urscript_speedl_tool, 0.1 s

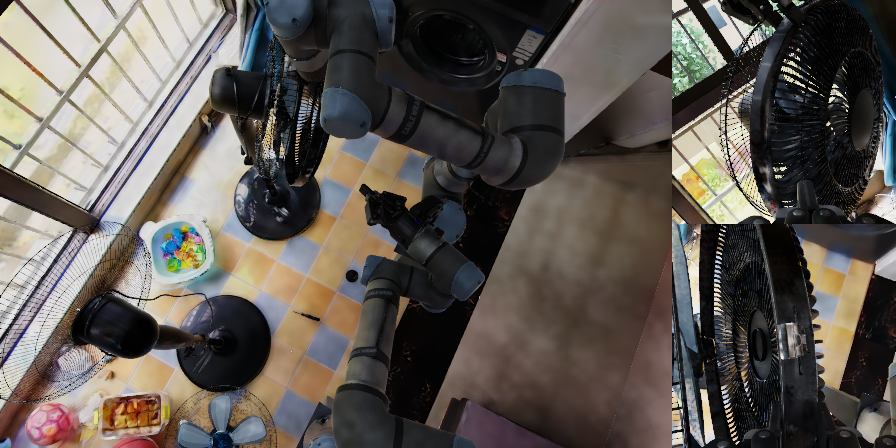R -20 850 541, 17 97 19, 98 -14 -15, 26. L 66 954 339, -67 16 72, 68 51 52, 0. Camera 1929, 0 97 26, 100 0 0

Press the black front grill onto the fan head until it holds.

speedl(in_tool([-0.001, -0.008, -0.003, 0.00, 0.00, 0.00]), a=5) # right
rq_move(254) # right
speedl(in_tool([0.000, 0.000, 0.000, 0.00, 0.00, 0.00]), a=5) # left
rq_move(255) # left
